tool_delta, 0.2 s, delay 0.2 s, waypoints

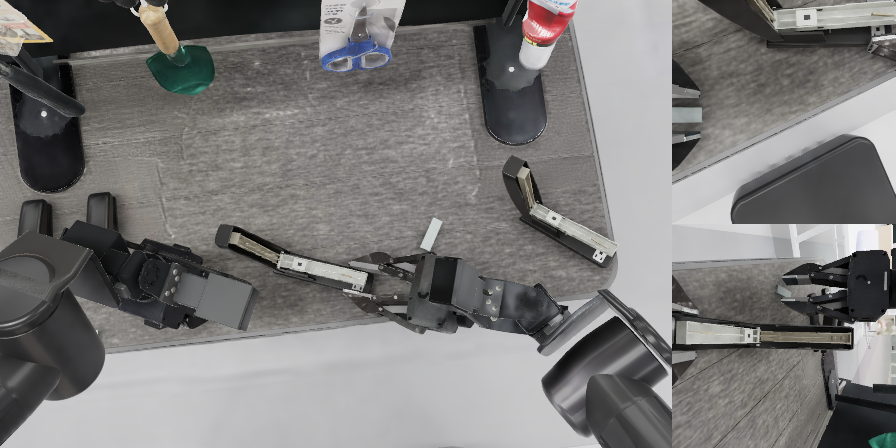R 29 923 109, -88 42 21, 23 0 97, 29. L -160 918 88, 25 96 -8, -31 0 -95, 26. Camera 942, 0 98 19, 100 0 0

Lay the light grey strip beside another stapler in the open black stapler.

R500501499500500500471 L499500504500500500474
